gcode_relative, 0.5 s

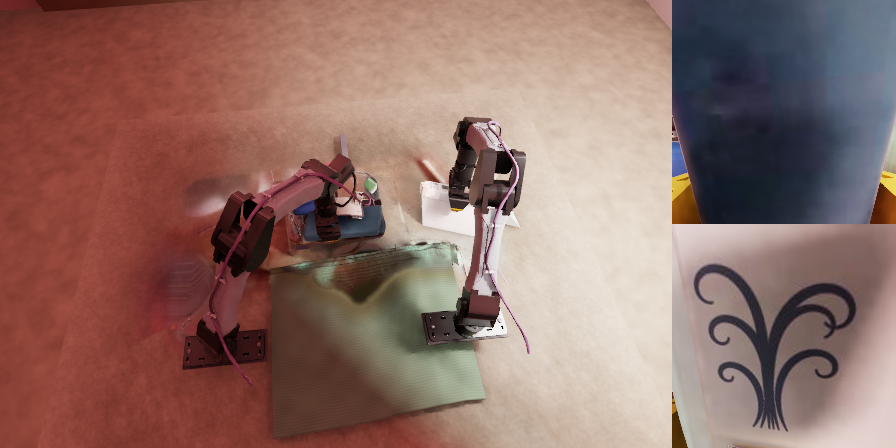R 387 -388 -15, -37 4 -93, -88 31 36, 92. L 317 13 34, 0 -9 -100, -100 0 0, 79. Camera -161 27 948, 46 -3 -89, -9 -100 -2

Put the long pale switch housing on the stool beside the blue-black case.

T1 G91 G1 X0.1 Y-0.3 Z-0.8 A-0.2 B0.0 C0.4 S50.4
T2 G91 G1 X0.0 Y0.0 Z0.0 A0.0 B0.1 C0.3 S60.0
